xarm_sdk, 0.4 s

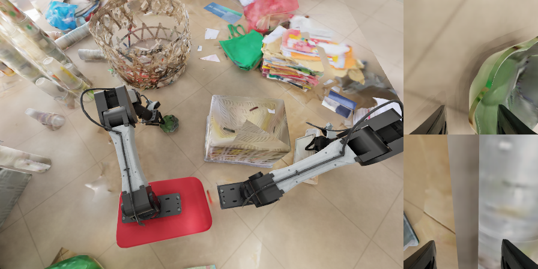R 146 -570 108, 11 22 -97, -43 -87 -24, 54. L 437 175 31, -10 -48 -87, -19 -85 49, 42. Camera 0 0 850, 38 -6 -92, -14 -99 1
right.set_servo_cartesian([146.1, -570.1, 108.2, -166.0, 0.1, -26.5])
right.set_gripper_position(467)
left.set_servo_cartesian([437.0, 174.8, 30.6, 150.6, -0.3, -12.6])
left.set_gripper_position(367)

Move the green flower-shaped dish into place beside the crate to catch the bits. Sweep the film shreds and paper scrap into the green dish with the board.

right.set_servo_cartesian([148.3, -568.4, 108.0, -166.0, 0.1, -26.7])
right.set_gripper_position(468)
left.set_servo_cartesian([432.3, 170.1, 28.2, 150.2, 0.4, -12.5])
left.set_gripper_position(362)
